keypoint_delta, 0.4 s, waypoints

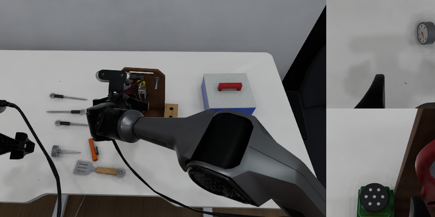R -108 522 387, 5 67 74, 100 0 -7, 21. L -353 475 215, 2 94 34, 100 -1 -4, 80. Camera 634, 0 83 56, 100 0 0

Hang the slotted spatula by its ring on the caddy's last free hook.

R500498499484500501515500498 L502500502505501495496501499
